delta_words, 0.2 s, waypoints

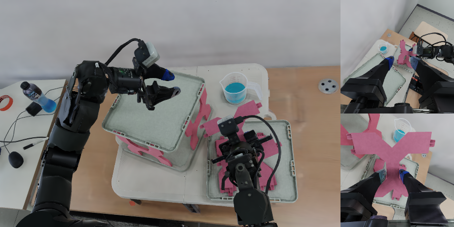R 8 818 350, 0 72 70, 94 -24 25, 32. L -129 589 407, 79 58 20, 32 -10 -94, 42. Camera 993, -20 86 48, 97 23 0

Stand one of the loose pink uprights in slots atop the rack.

R right 1 up 16 away 6 tipaway 7 ccw 5 tipright 4 close 32 L right 0 tipaway 0
